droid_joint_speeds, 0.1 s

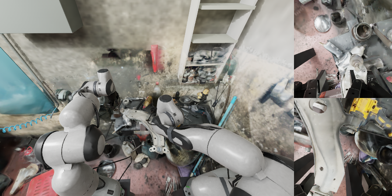R joints 13 -21 19 -142 7 123 10, 360 -73 275, 1 -1 -100, 28 -96 1, 88. L joints -12 3 12 -111 -1 113 -70, 565 304 317, -2 0 -100, 94 -34 -2, 49. Camera -57 32 1088, 67 0 -74, -3 -100 -2

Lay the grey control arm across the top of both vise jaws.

[-0.01, -0.02, 0.02, -0.02, 0.00, 0.02, 0.00, 0.00, -0.02, -0.01, 0.01, -0.01, 0.00, 0.01, 0.00, 0.44]
